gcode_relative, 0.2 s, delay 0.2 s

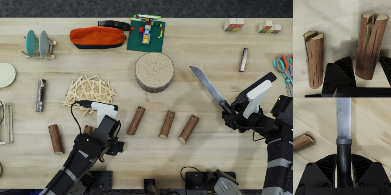R 278 -296 109, 42 33 -85, 59 -81 -2, 29. L 145 168 13, 0 0 -100, -19 -98 0, 58. Camera 177 10 870, 19 0 -98, 1 -100 0

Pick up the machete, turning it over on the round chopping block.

T1 G91 G1 X22.5 Y48.1 Z5.7 A-0.2 B-0.2 C3.2 S0.0
T2 G91 G1 X0.0 Y0.0 Z0.0 A0.0 B0.0 C0.0 S57.4
